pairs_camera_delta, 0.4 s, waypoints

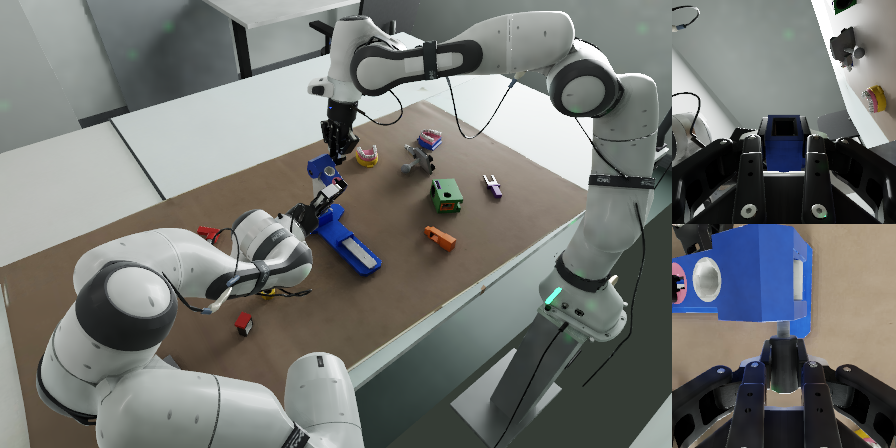R 0 -175 1106, -12 81 57, -60 -51 61, 22. L 9 -91 1049, 66 -60 44, -25 37 89, 32. Camera 868, 0 -71 -70

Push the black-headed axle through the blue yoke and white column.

R: position x=-15 y=+10 z=-10 rotation rx=-0.5 ry=-1.1 rz=+0.1 grip=-22 | L: position x=+0 y=+0 z=+1 rotation rx=-0.1 ry=-0.1 rz=+0.0 grip=-32
